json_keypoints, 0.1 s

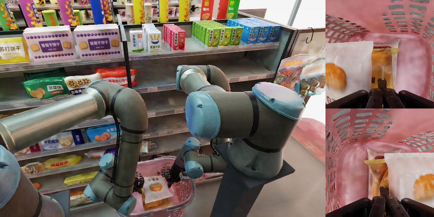R 292 -157 -612, 0 40 -92, 10 91 39, 0. L 310 7 -611, -7 -39 -92, 8 91 -40, 0. Camera -254 84 343, 76 -28 -59, -35 -94 0
{"right": {"points": [291.7, -204.2, -501.9, 290.7, -165.7, -616.0, 292.7, -147.5, -608.1]}, "left": {"points": [317.9, 54.4, -500.6, 310.5, 16.5, -614.6, 309.0, -1.8, -606.7]}}

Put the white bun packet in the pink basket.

{"right": {"points": [291.8, -204.2, -503.4, 290.6, -165.7, -617.5, 292.7, -147.5, -609.6]}, "left": {"points": [317.3, 54.5, -502.3, 309.7, 16.9, -616.5, 308.2, -1.5, -608.5]}}
